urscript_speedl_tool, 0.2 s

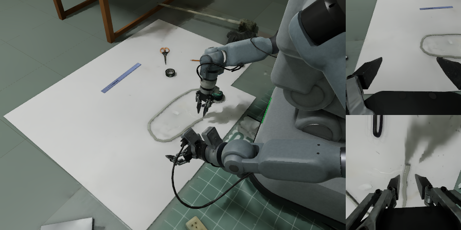R 146 1015 904, -11 97 -22, 72 -8 -69, 32. L 11 836 576, -61 60 52, 65 0 76, 101. Camera 1064, 0 75 66, 100 0 0

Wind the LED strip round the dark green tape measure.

speedl(in_tool([0.003, 0.003, 0.005, 0.00, 0.00, 0.00]), a=5) # right
rq_move(172) # right
speedl(in_tool([0.000, 0.000, 0.000, 0.00, 0.00, 0.00]), a=5) # left
rq_move(0) # left
